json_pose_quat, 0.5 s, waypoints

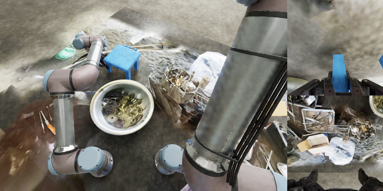R 262 -469 720, 40 -29 -87, 58 81 0, 88. L 736 212 83, -35 -59 -73, 86 -51 -1, 31. Camera -105 -47 974, 52 -3 -85, -3 -100 1
{"right": {"position": [0.262, -0.469, 0.720], "rotation": [0.245, 0.297, 0.920, -0.077], "gripper": 0.088}, "left": {"position": [0.736, 0.212, 0.083], "rotation": [0.180, 0.807, 0.462, -0.320], "gripper": 0.031}}

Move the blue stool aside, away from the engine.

{"left": {"position": [0.738, 0.220, 0.158], "rotation": [0.198, 0.792, 0.462, -0.346], "gripper": 0.000}}
